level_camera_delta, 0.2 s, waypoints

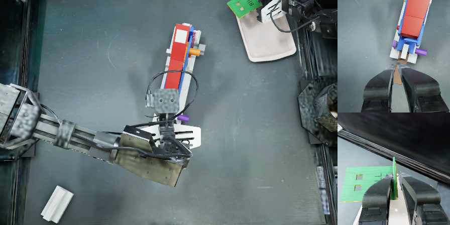R 256 781 551, -46 50 74, 85 0 53, 4. L -25 718 151, -12 82 56, 99 9 9, 0. Camera 874, -1 97 24, 100 1 0

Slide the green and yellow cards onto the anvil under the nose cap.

R475494510502488500496 L505474524486493496500
